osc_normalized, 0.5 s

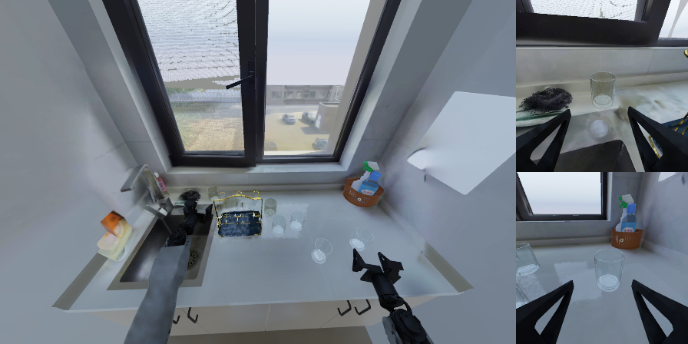R 435 -383 73, 99 -16 -7, -16 -99 -1, 89. L 690 353 71, 98 -17 -8, -17 -99 2, 89. Base. Camera 152 60 674, 82 0 -58, 0 -100 0

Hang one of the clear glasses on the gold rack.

[0.120, -0.140, -0.108, -0.015, 0.000, -0.015, -0.99, 0.002, -0.001, -0.003, 0.004, -0.001, -0.001, -0.98, 0.000, 0.000, 0.000]
